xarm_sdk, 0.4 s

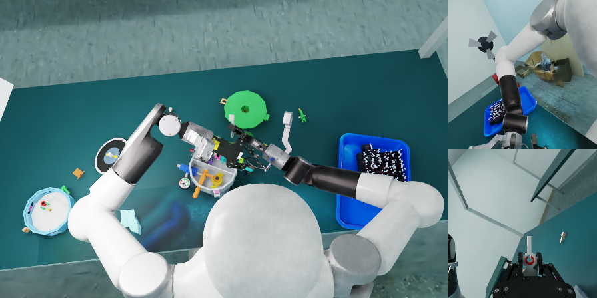R 480 -11 224, 67 74 2, 37 -31 -88, 24. L 319 -46 338, -39 -86 -33, -75 51 -43, 27. Camera 8 51 1260, 36 -2 -93, -9 -100 -1
right.set_servo_cartesian([480.2, -10.9, 223.8, -88.9, -28.7, -42.6])
right.set_gripper_position(289)
left.set_servo_cartesian([318.8, -45.6, 337.8, -127.5, -57.6, -171.7])
left.set_gripper_position(334)

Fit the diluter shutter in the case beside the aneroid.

right.set_servo_cartesian([479.9, -11.7, 222.4, -88.9, -28.4, -42.8])
right.set_gripper_position(0)
left.set_servo_cartesian([331.4, -42.2, 340.0, -134.2, -40.9, -172.4])
left.set_gripper_position(343)
